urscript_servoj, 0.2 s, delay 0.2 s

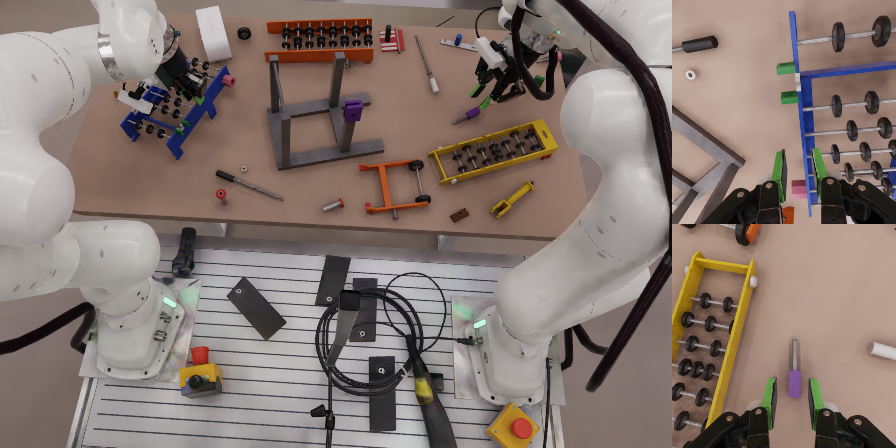R joints 21 7 -22 -121 27 112 -135, 496 -331 70, -23 39 -89, 86 50 0, 30. L joints 9 -23 -16 -150 -21 134 -150, 424 324 110, 9 -15 -98, 39 91 -11, 24. Camera -258 -27 1010, 40 1 -92, 6 -100 1
servoj([0.3658, 0.1223, -0.3910, -2.1151, 0.4629, 1.9477, -2.3515]) # right
rq_move(165) # right
servoj([0.1556, -0.4007, -0.2810, -2.6162, -0.3610, 2.3449, -2.6241]) # left
rq_move(182) # left

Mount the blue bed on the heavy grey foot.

servoj([0.1542, -0.3151, -0.2916, -2.6265, -0.3705, 2.4402, -2.6113]) # left
